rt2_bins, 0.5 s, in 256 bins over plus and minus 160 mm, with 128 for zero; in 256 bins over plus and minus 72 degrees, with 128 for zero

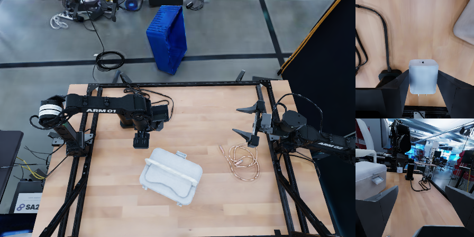R 68 -227 194, 27 96 -3, 95 -27 17, 80. L 55 164 113, 3 7 -100, -100 1 -3, 39. Camera -261 16 923, 42 0 -91, -2 -100 0

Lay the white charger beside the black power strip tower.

0 128 128 128 128 128 128 0 145 167 69 131 130 82 255
